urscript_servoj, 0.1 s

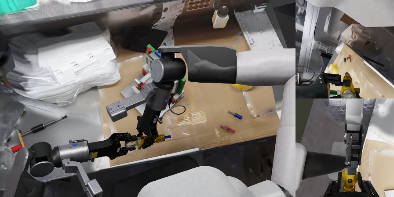R joints 91 34 -100 -101 64 49 56, 261 22 192, -45 42 -79, 89 13 -44, 32. L joints -1 57 19 -116 -3 -44 -57, 261 58 202, -8 -92 -40, -45 39 -81, 32. Camera 108 61 1099, 29 -10 -95, -34 -94 0
servoj([1.5844, 0.6006, -1.7502, -1.7666, 1.1227, 0.8604, 0.9849]) # right
rq_move(139) # right
servoj([-0.0238, 0.9918, 0.3325, -2.0223, -0.0458, -0.7720, -0.9974]) # left
rq_move(139) # left

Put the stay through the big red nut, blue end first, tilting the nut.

rq_move(93) # right
rq_move(255) # left
